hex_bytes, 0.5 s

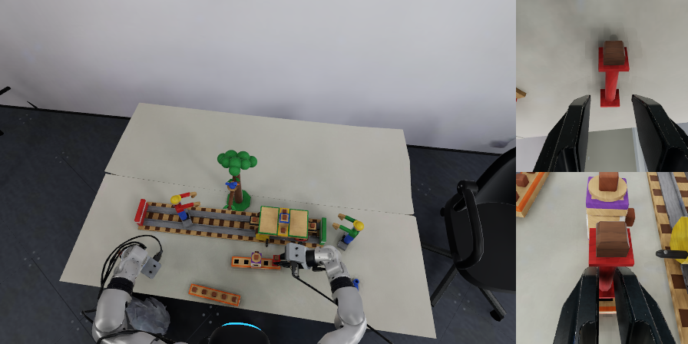R 75 1013 253, -87 50 5, 6 -1 100, 9. L -395 1033 268, -44 87 23, -47 0 -88, 30. Camera 1073, 1 87 49, 100 -1 0

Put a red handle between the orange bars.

7F87E98038177F07FAFFF7F080E8C58007F67FAA44
